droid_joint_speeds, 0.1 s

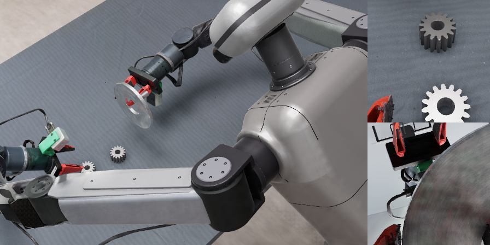R joints 16 156 -97 70 -28 96, 473 58 170, -1 98 -18, -96 4 26, 44. L joints -19 146 -132 -51 80 110, 475 246 82, -25 -79 -56, -95 31 0, 59. Camera -291 652 1247, 43 -46 -78, -73 -68 0

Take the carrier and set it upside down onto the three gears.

[0.00, 0.00, 0.00, 0.00, 0.00, 0.00, 1.00, 0.05, 0.03, -0.01, -0.13, 0.00, 0.19, 0.38]
